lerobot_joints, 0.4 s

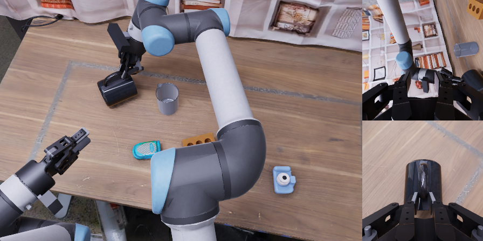R joints -159 -30 34 -85 -65 -109, 686 265 123, -28 35 -89, 79 61 -1, 18. L joints -178 -83 158 -249 -122 101, 372 263 297, 86 -51 -9, 0 16 -99, 40. Camera 93 -21 1045, 44 8 -90, 17 -99 0
{"right_j1.pos": -159.4, "right_j2.pos": -30.1, "right_j3.pos": 34.5, "right_j4.pos": -85.4, "right_j5.pos": -64.5, "right_j6.pos": -109.2, "right_grip.pos": 21, "left_j1.pos": -178.2, "left_j2.pos": -82.7, "left_j3.pos": 157.7, "left_j4.pos": -249.1, "left_j5.pos": -122.4, "left_j6.pos": 100.9, "left_grip.pos": 47}

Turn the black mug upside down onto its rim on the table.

{"right_j1.pos": -153.3, "right_j2.pos": -33.0, "right_j3.pos": 37.5, "right_j4.pos": -93.0, "right_j5.pos": -83.1, "right_j6.pos": -101.1, "right_grip.pos": 21, "left_j1.pos": -178.2, "left_j2.pos": -82.7, "left_j3.pos": 157.7, "left_j4.pos": -249.1, "left_j5.pos": -122.4, "left_j6.pos": 100.9, "left_grip.pos": 47}
